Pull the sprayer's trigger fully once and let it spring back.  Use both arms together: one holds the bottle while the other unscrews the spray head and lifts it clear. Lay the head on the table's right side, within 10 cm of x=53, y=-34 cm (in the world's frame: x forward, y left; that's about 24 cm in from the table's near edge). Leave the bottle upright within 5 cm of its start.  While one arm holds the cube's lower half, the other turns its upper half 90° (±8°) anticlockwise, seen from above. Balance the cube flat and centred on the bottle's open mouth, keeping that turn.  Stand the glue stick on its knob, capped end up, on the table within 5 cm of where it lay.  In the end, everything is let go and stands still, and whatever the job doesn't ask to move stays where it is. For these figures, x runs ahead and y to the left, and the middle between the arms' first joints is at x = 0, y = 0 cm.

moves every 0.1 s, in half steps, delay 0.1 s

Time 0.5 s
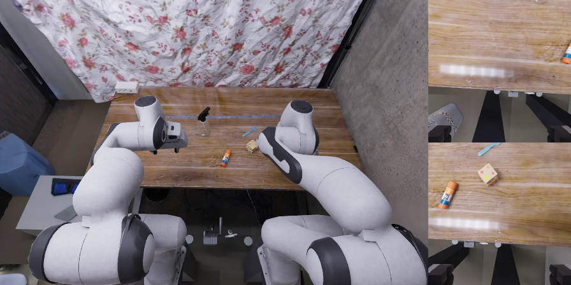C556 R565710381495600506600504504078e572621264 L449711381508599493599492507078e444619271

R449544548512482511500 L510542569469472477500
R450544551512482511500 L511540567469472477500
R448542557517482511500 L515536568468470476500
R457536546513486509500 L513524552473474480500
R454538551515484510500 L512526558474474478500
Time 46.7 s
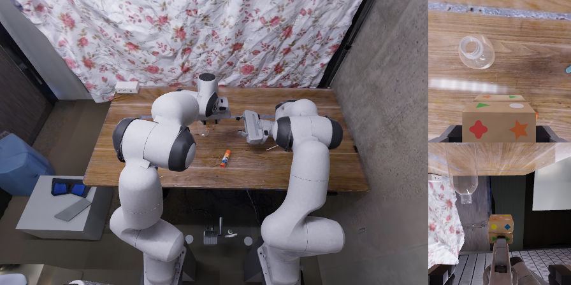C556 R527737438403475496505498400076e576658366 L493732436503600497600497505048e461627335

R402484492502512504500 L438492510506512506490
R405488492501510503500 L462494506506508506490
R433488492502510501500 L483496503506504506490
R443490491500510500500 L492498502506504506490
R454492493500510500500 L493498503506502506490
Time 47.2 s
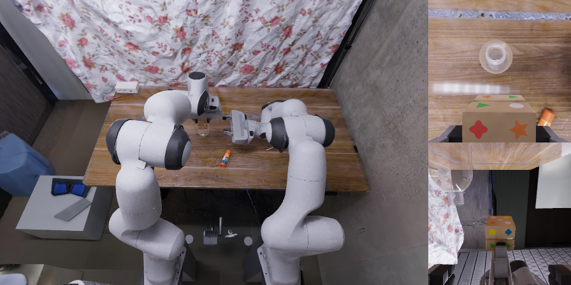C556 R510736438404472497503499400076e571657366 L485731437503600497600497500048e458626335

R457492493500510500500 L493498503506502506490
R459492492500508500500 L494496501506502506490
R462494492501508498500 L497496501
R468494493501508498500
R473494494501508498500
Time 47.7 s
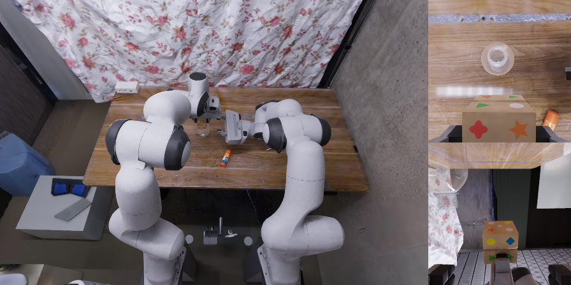C556 R503736438404472498503499400076e568657366 L484731437500600500600500497048e458626334

R477494495500508500500
R477494495500508500500
R477494495500508500500
R479496496500508500500
R486496496501508498500
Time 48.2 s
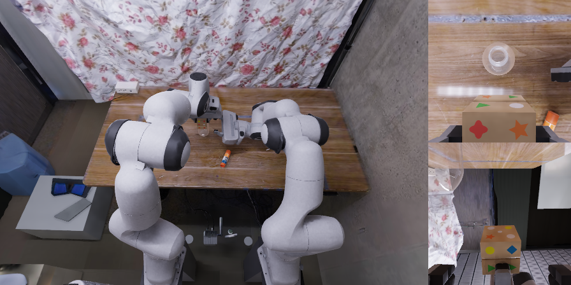C556 R498736438404472498502499400076e567657366 L484731437500600500600500499048e458625334

R491496496501508498500
R495496497501508498500
R495494497500508500500
R496494495500508500500
R497494493
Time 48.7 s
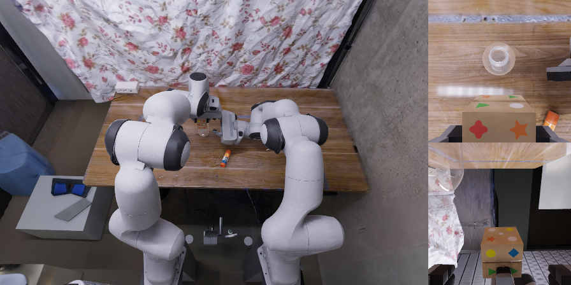C556 R497736438404472499501499400076e566657366 L484731437500600500600500499048e458625334

R498496492
R502496494
R502496497
R504498498
hold
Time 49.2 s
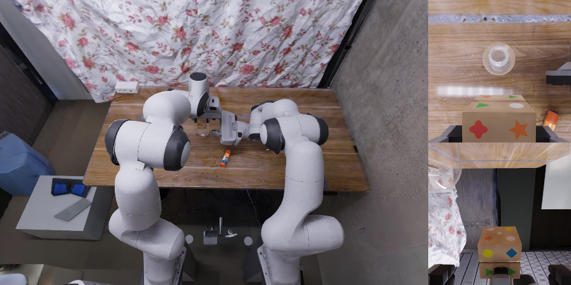C556 R497735437404472502499499400076e565656365 L484731437500600500600500499048e458625334

hold
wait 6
R483502503
R466500504
R452502504
R445502504
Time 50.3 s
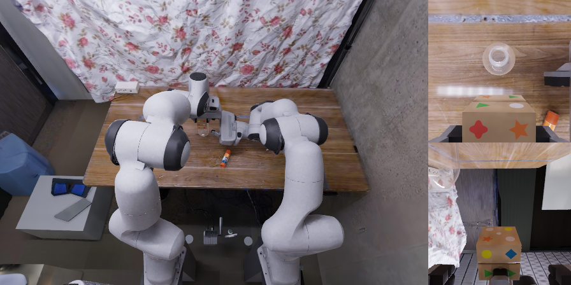C556 R495735437404473502498499400076e564655365 L484731437500600500600500499048e458625334

R448500506
R456500509
R465500513
R471500514
R476500515
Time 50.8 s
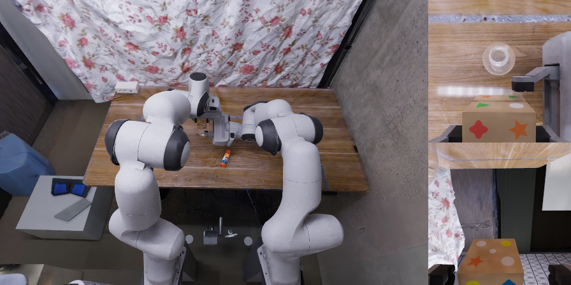C556 R487735436404473502498499400076e561655364 L484731437500600500600500499048e458625334

R477502516
R478502514
R478504514
R481504514
R483504515
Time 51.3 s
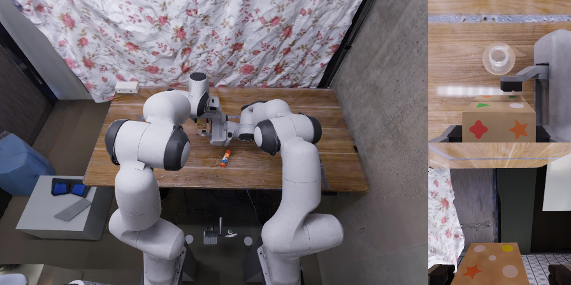C556 R484735436404474502498499400076e560655364 L484731437500600500600500499048e458625334

R487504516
R490506515
R490506515
R490506515
R493506514
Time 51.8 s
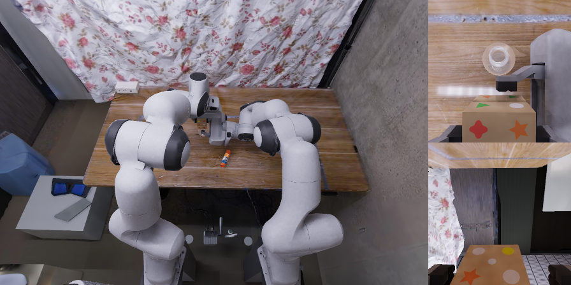C556 R483735436404474502498499400076e560655364 L484731437500600500600500499048e458626334

R496506509
R500504507
R505502503
R506498502
R506496499
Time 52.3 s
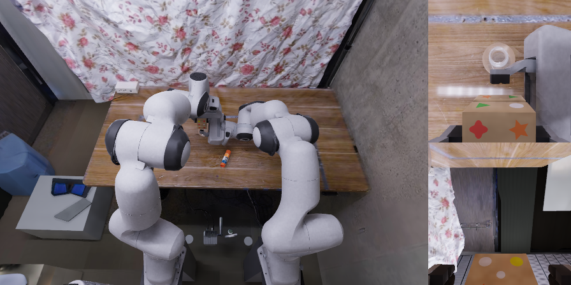C556 R482736438404473502498499400076e559658366 L484731437500600500600500499048e458626334

R502494497
R501496496
R499496494
R501496496
R501496496
R501498496
R501498496
R501498496
R501498496
R501498496
R501498496
R501498496
R501498496
R502498497
R502498497
R502498497501498498468
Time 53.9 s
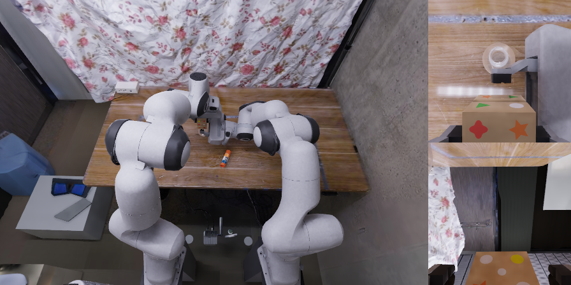C556 R482736438404472502499499400076e560658366 L484731437500600500600500499048e458626334

R501498498500500500468
R503498499500500500482
hold
hold
hold
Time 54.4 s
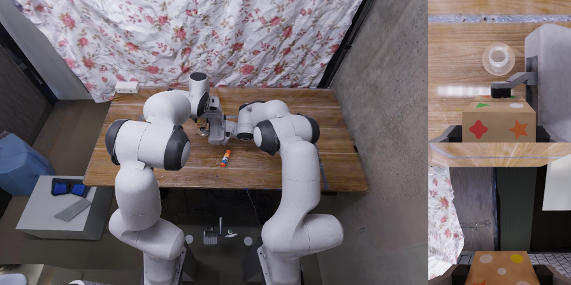C556 R482736438404472501499499400048e560658366 L484731437500600500600500499048e458626334

R501500498500500500506 L500500500500464500490
L500500500500428500490
L500500500500402500490
L499502502500390500490
L497502501498386499490
L497502501498384499490
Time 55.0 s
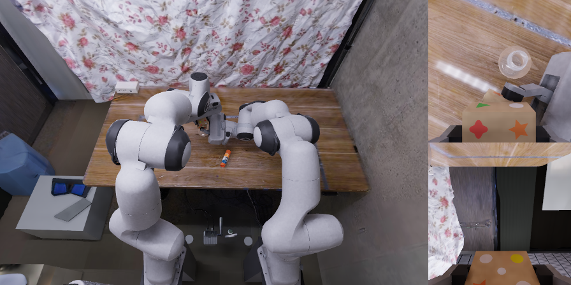C556 R482735438404472501499499400048e560658366 L484731437499600500588501547048e459626334

L497502501499382497490
L497502501499382497490
L497504501498390496490
L497504501499396494490
L497502501499420494490
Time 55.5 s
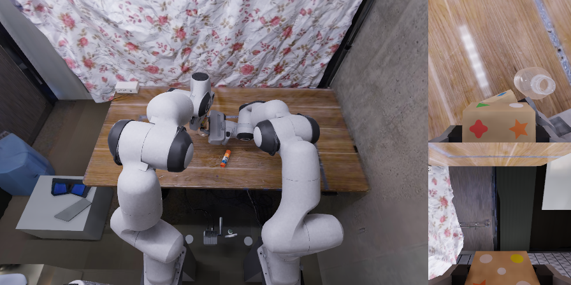C556 R482735437404472501499500400048e560658366 L484730437498600501533500594048e460626333

L496502502499440494490
L496502502499464494490
L496502502499478494490
L496502502499488494490
L496502502499492494490
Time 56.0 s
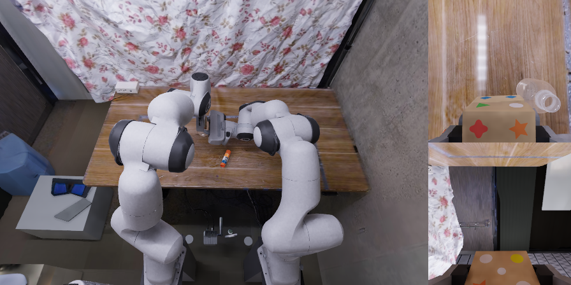C556 R482735437404472501499500400048e560658366 L484731437498600501504500600048e461626333

R502500501498500499527 L496502502498492496490
R501500503500500500527 L496502502498494496490
R499500502500500500518 L499502502498496496490
R494498501 L508500498
R493498500 L512500496
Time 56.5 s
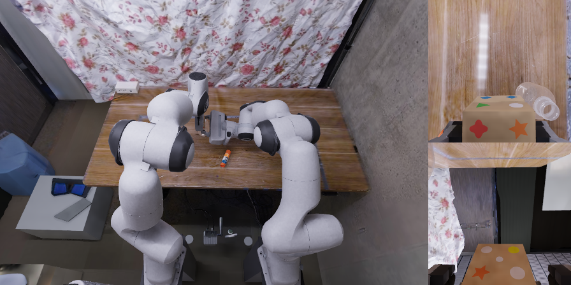C556 R483736438404473501499499400075e560657366 L482731438499600500500500600048e461626333

R493498500 L511500495
R513498499 L505500496
R533498500
R560500499
R585500499
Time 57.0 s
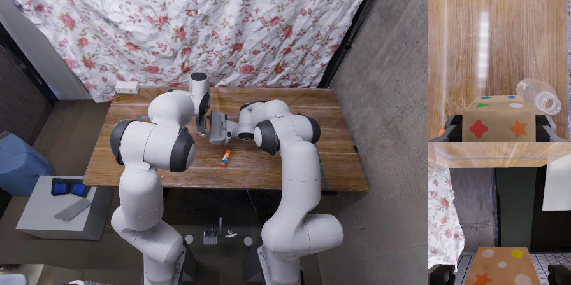C556 R484736438404473501499499400075e561657366 L484731437500600500501500600048e461626333

R589498496
R583496495
R555496493 L499502516
R527496492 L499506531
R510496492 L500512550
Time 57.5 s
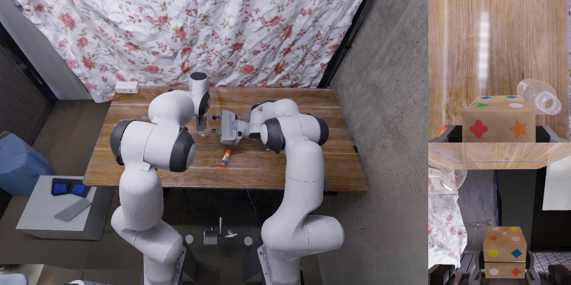C556 R497736438404473502498499400075e566656366 L484731438500600500501500600048e461626334

R503498492 L498518564
R502498494 L499518552
L500518550
L502514547
L502510544
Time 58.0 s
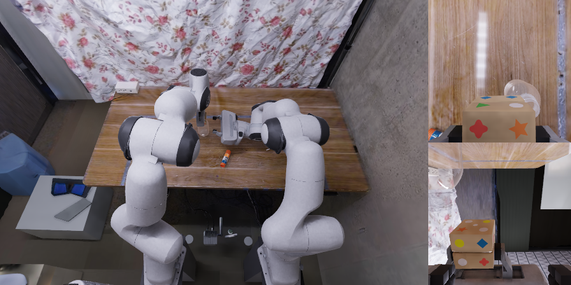C556 R498735437404472501499499400075e566656365 L484733446500600500501500600048e464630340

L503508535
L503506531
L502506526
L503506524
L502506523
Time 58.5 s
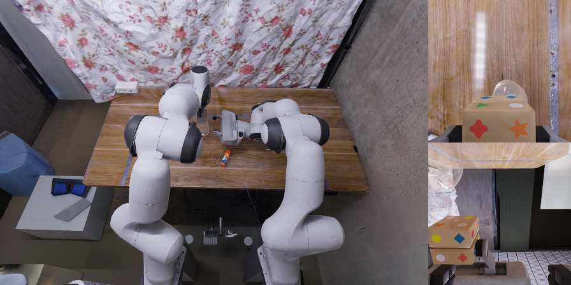C556 R498735437404472501499499400075e566656365 L484734452499600500501500600048e465634345

L502506523
L501504520
L502504518
L501502513
L502502508
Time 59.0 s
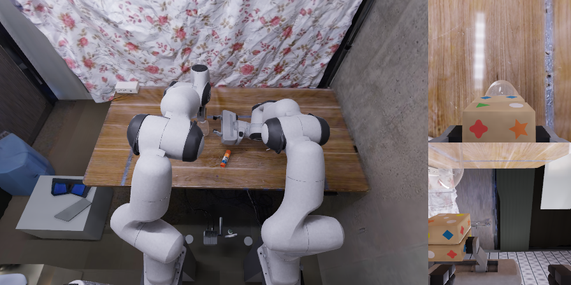C556 R498735437404472501499499400075e567656365 L484735455499600499501501600048e466636347

L502500504
hold
hold
hold
hold
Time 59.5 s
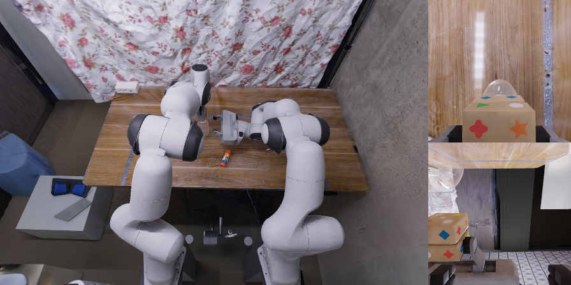C556 R498735437404472501499499400075e567656365 L484735456500600499502501600048e466637348

hold
hold
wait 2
R502502497504496493480 L500502500
R504504493508492488480 L499506502
R510508492513488480495 L499510502
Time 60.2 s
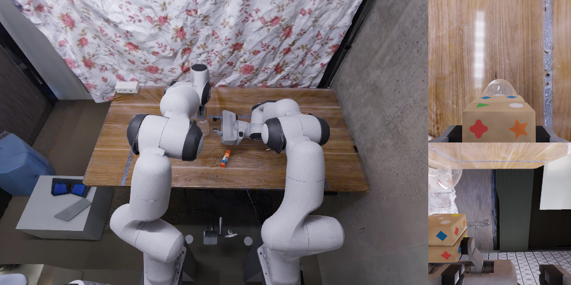C556 R498736437404473499501500400054e567656365 L484735456500600499501501600048e466637348

R512510493518484473508 L499514502
R513514494522480467500 L501514503
R509516497524478463500 L501514503
R507516497527476463500 L501512503
R504518498527474463500 L501510503
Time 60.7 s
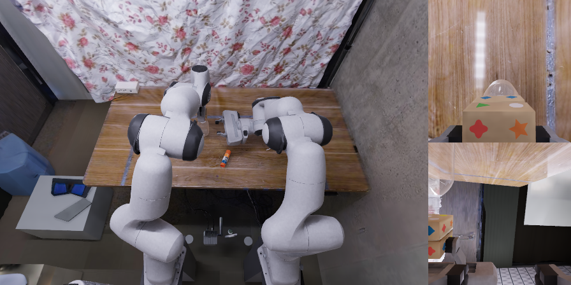C556 R502737432402489485514508401054e566652363 L484737456500600498501502600048e466638348

R504520498527474463500 L499506504
R503520499527474463500 L501504506
R504520501527474463500 L501504506
R506520499527474463500 L501504506
R507520500527476463500 L501504506
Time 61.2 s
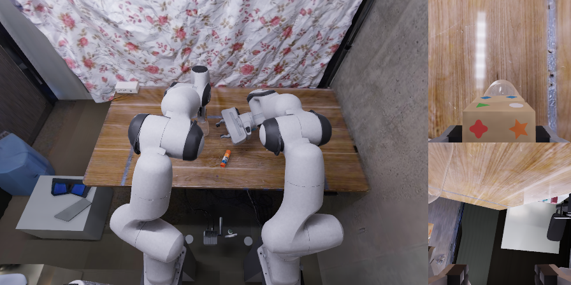C556 R505740429406514468534517408054e563649360 L484738456499600498501502600048e466638349

R507520500527476463500 L499502504
R507518500527474463500 L499502502503498499524
R507518500527474463500 L500502500501498498524
R507522500529474464500 L501502498500500500519
R508526498529474464500 L499502497
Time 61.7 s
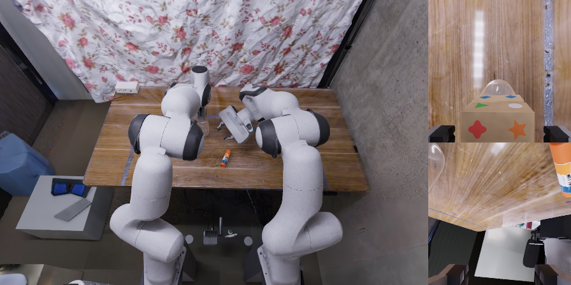C556 R508743425419540456554520418054e559645357 L484738457500600500501500600073e466638349

R509534497529474464500 L499478497
R511542495528474466500 L499454497
R511548491528474466500 L493424493
R513552487525476466500 L484400487
R508538491519482474500 L482412483
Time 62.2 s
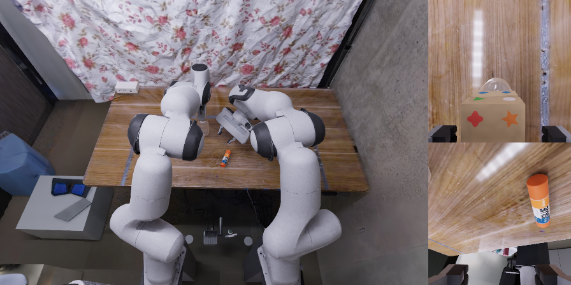C556 R512750423439563452572517432054e555643354 L485734458501600501501499600069e465637348

R508534491519484479500 L458422472
R510532492519484479500 L436438462
R512532493519484479500 L426450456497502505500
R508532491520484477500 L413456447497502505500
R508532491520482477500 L407458438496502507500
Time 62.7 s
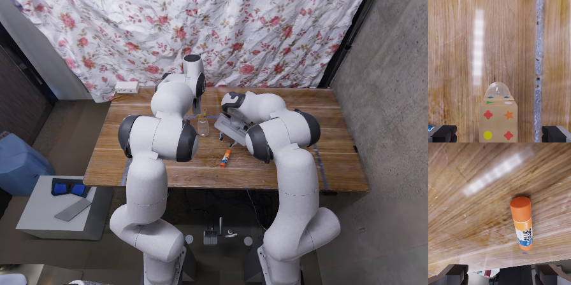C556 R515757421455576452581512442054e551642353 L478722456503600501500499600069e461632343

R507532490520482477500 L403458433497504508500
R504522493515488484500 L428468442497504508500
R503520495514488486500 L434468444497504505500
R507518497514490486500 L441472449497504505500
R506518499514490486500 L439474450497504508500
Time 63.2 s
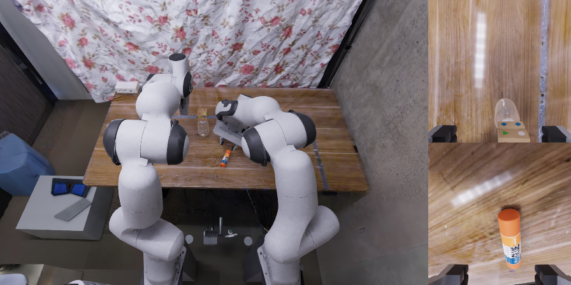C556 R516762419468583455587506451054e547642351 L466717451503600501499499600069e456627337

R504516498513490487500 L443476452497504508500
R500512500511492488500 L452478456497504508500
R500508500509494489500 L459480461497504505500
R499506502508496491500 L464482464497504505500
R498506503509496494500 L466484465496504507500
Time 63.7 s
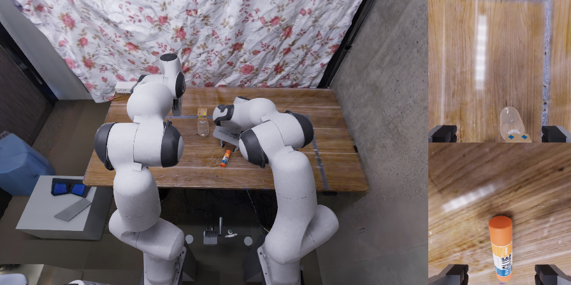C556 R518765417477588457590502457054e545642350 L458714447503600501499499600069e453624333

R498506503509496494500 L467484466497504508500
R498504503509496494500 L470484466497506508500
R498504503507496493500 L470482466496506507500
R497504505507498493500 L472484467497504505500
R495502504506498494500 L475486469497504505500
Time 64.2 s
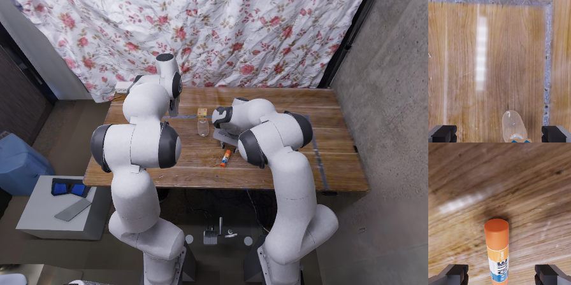C556 R519767417481589458591501459054e545642349 L454713445503600501499499600069e452623331

R494500506508500496500 L480488472496504507500
R494500506507500497500 L484490473496504507500
R494498506507502497500 L486490474497504508500
R494498506505502496500 L485490476497504508500
R494498506 L488490478
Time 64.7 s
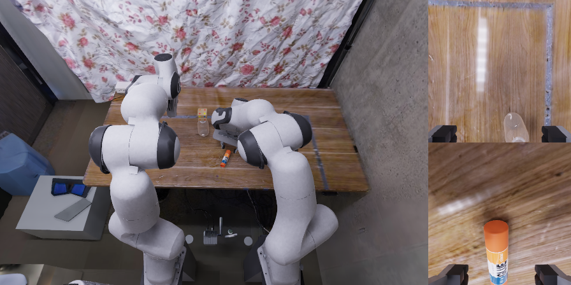C556 R519767417482590459592500460054e544642349 L453713444502600501500499600069e451623330

R495498504 L494492484
L499494490
L502498497
L503502502
L502504504
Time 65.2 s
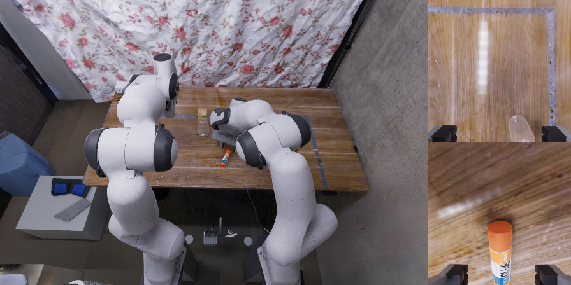C556 R518767418483591461591500459054e543641348 L451711441500600500502500600069e450622327

L501504506
L499504504
L499502504
L499502504
L501502506
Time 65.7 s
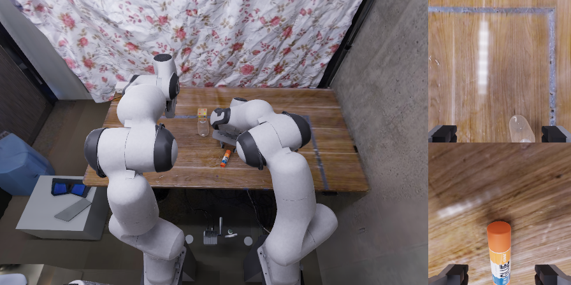C556 R518767418483591461591500459054e543641348 L451711441500600500501500600069e450621327

L501502506
L501502506
L499502504
L499502504
L499502504
L499502504
L499500504
L499500504
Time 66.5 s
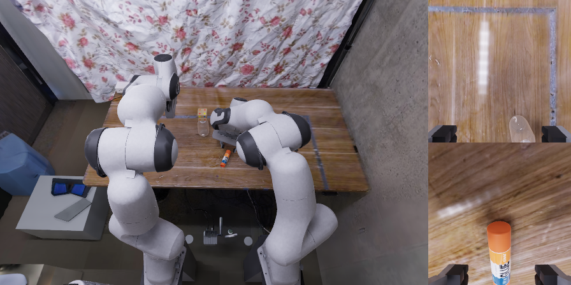C556 R518767418483591461591500459054e543641348 L451712441500600500501500600069e450622328

L499498504
L499500504
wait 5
R494506494500496500500
R491512489500492500500
R488522485500492500500
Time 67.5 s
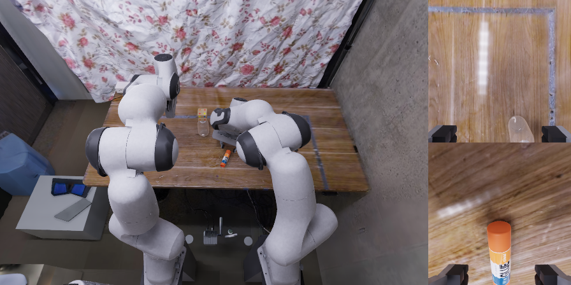C556 R518767417483591461591499459054e543641348 L451712442499600500501500600069e450622328

R491532484502494501500
R493542486
R494546487
R496544492
R494540494
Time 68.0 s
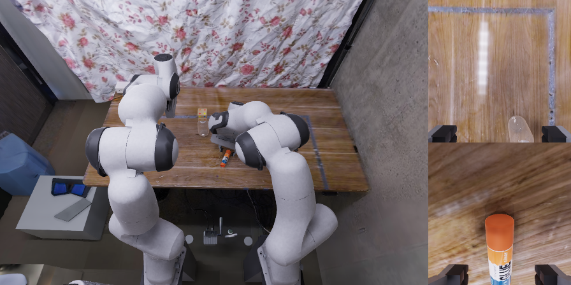C556 R517771414485590460592498461054e542642349 L451712442499600500501500600069e450622328

R495536497501496503500
R494532498
R494528501502496504500
R494528501504498505500
R493530500504498505500
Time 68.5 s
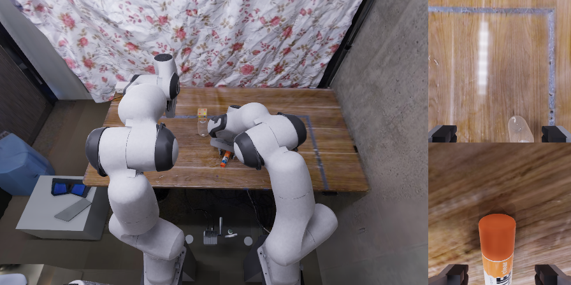C556 R516775412486590460593497462054e541644350 L451712442499600500501500600069e450622328

R493528500501498506500
R493526500501498506500
R493522503501498506500
R494518506503500507500
R494516508503500507500
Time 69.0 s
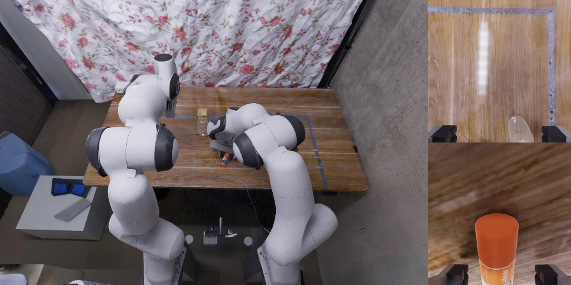C556 R516777411487590459593497463054e541644350 L451712442499600500501500600069e450622328

R494514508503500507500
R496514507503500507500
R496514507
R497510505
R499506504
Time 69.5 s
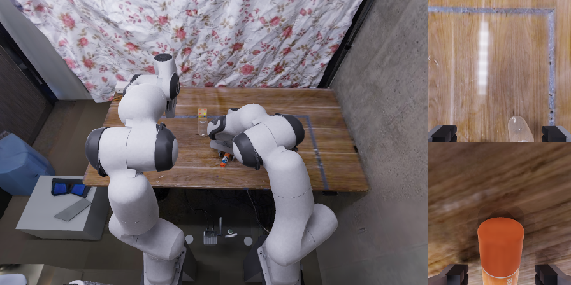C556 R516778411485590460593500463054e541645351 L451712442499600500501500600069e450622328

R499500504
R498498506
R498496506
R499496504
hold
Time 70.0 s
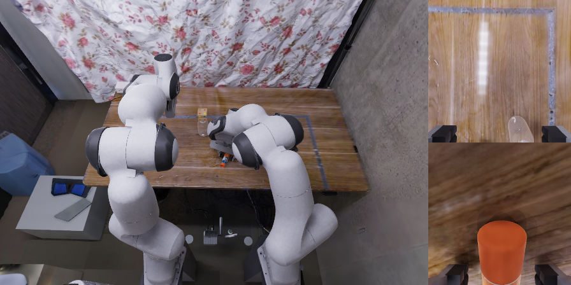C556 R515779411484591461593500463054e540646351 L451712442499600500501500600069e450622328

hold
hold
hold
R498500499498500499467
R498500499498500499467
R498500499498500499481
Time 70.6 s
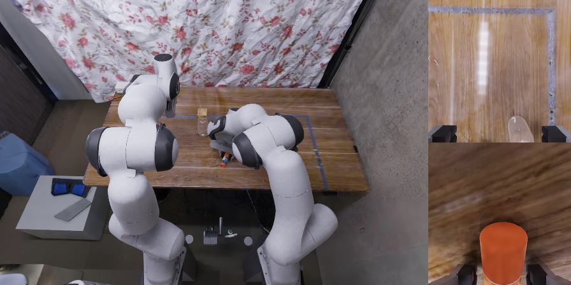C556 R515779412484591461593500463040e540646351 L451712442499600500501500600069e450622328

R499500497498500499495
R500500500498500499495
R500500500498500499495
R500488500506494502490
R502474501514490504490
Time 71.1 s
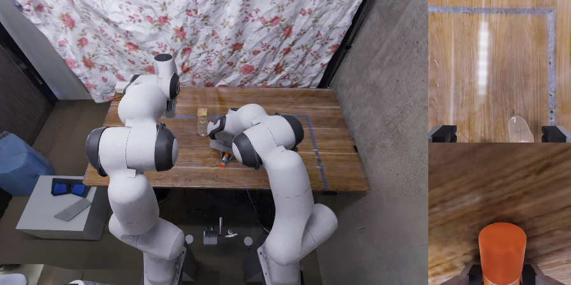C556 R515779412484590460593500463026e541645351 L451712442499600500501500600069e450622328

R502454501525482509490
R501432498533476512490
R501422488539472514490
R501418477542470516490
R504434469544470517490
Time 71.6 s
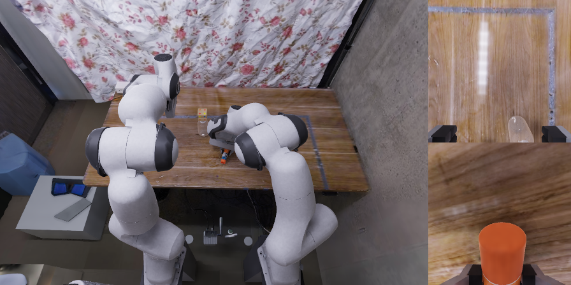C556 R515773416482594472596511475026e542642348 L451712442499600500501500600069e450622328

R504450464544470517490
R508464467544470517490
R511472469544470517490
R512474472544470517490
R515472474543468514490
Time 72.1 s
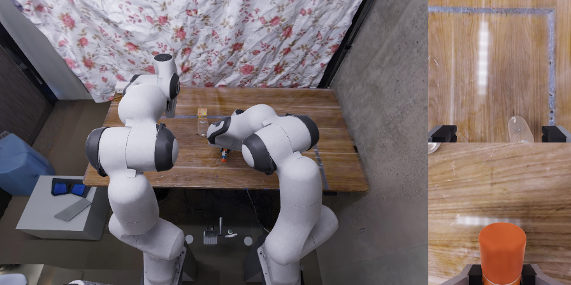C556 R513767415474596494597526499026e546634342 L451712442499600500501500600069e450622328

R514470476543468514490
R513468477544470513490
R514468478544470513490
R517468478544470510490
R519470479544468510490
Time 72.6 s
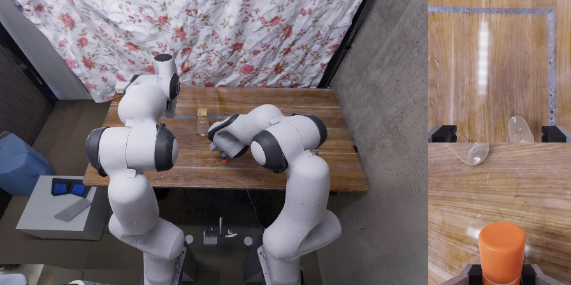C556 R512766415461591514590535525026e552633342 L451712442499600500501500600069e450622328

R519470482544468510490
R516472487545468508490
R513470492547468509490
R508470491546468511490
R508470491546468511490
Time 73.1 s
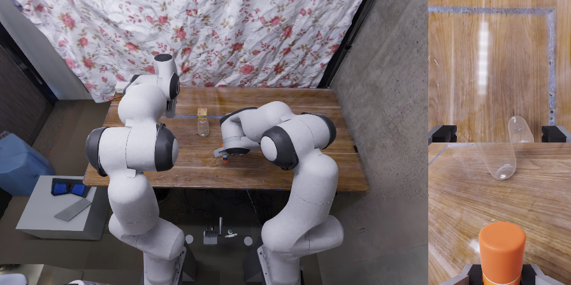C556 R512764413448581528580534550026e558632343 L451712442499600500501500600069e450622328

R512472489544470510490
R517474482544470510490
R519476474541470510490
R520478470541470510490
R519486467541470510490
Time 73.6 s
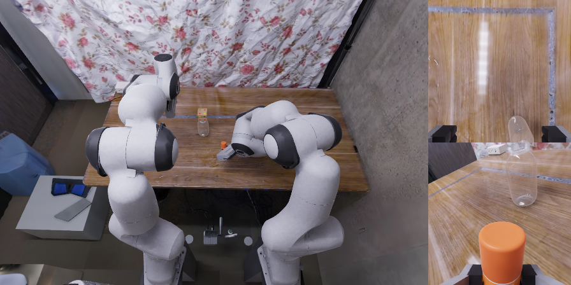C556 R511761416433564537564524573026e561631343 L451712442499600500501500600069e450622328

R519494467541470510490
R518502466536474507490
R517510468530480505490
R513520470524482504490
R509520472516486501490
